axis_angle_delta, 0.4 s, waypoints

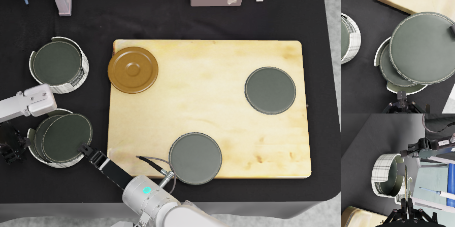R 320 -25 88, 56 74 -38, 23 30 93, 3. L 340 108 44, 11 -24 -97, -90 -43 0, 0. Camera 157 -201 873, 29 3 -96, 3 -100 -2

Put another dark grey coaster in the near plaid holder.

right position: 0.9 1.0 -0.1; rotation: -0.01 -0.09 1.00 4.0; gripper: 0.0
left position: 0.0 0.0 0.0; rotation: -0.32 0.88 -0.34 0.2
